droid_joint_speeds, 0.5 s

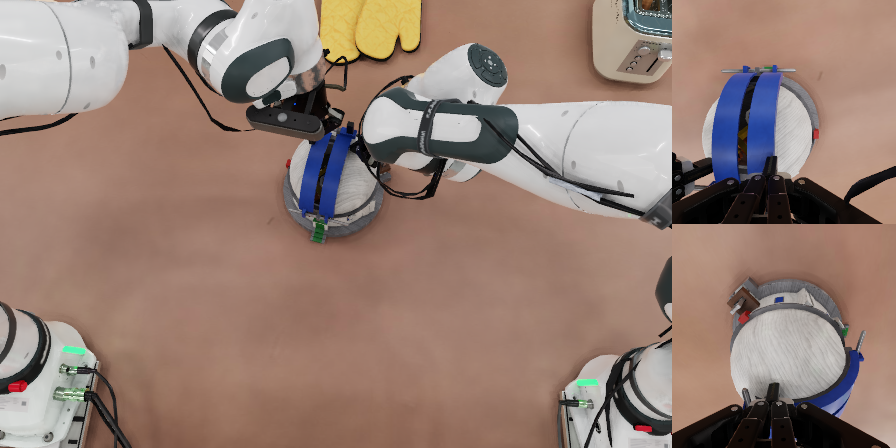R joints -86 -15 137 -129 61 157 104, 391 -32 175, 11 47 -87, -97 22 0, 1. L joints -50 16 1 -112 -6 131 148, 399 49 195, -4 -9 -100, 22 97 -9, 1. Camera -143 -27 1090, 38 3 -92, 6 -100 0

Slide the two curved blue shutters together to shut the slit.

[0.00, 0.00, 0.00, 0.00, 0.00, 0.00, 0.00, 0.98, 0.05, -0.06, 0.00, -0.08, 0.00, 0.02, 0.05, 0.99]
